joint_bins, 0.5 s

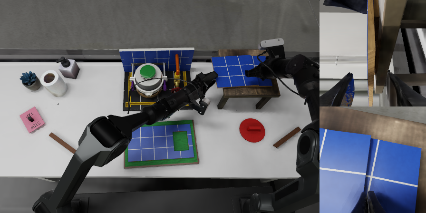R joints -14 101 -77 23 39 -38, 454 -357 168, 56 10 -82, 18 -98 0, 0. L joints -47 140 -93 18 -44 76, 427 -196 156, 55 -84 1, 1 0 -100, 33. Camera 3 5 849, 42 -1 -91, -2 -100 0

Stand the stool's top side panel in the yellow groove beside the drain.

128 128 128 128 128 128 0 127 134 115 128 135 126 85
